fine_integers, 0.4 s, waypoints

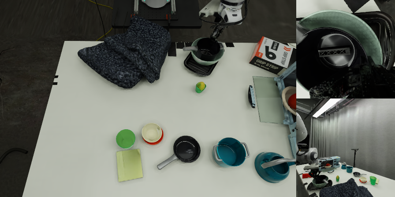R 429 290 89, 7 -6 -100, -79 61 -9, 5. Camera 1143 -62 840, -45 1 -89, 0 100 1
42936,28975,8930,-13601,27873,-1290,549

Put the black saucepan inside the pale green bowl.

43005,28997,8418,-13572,27881,-1314,18
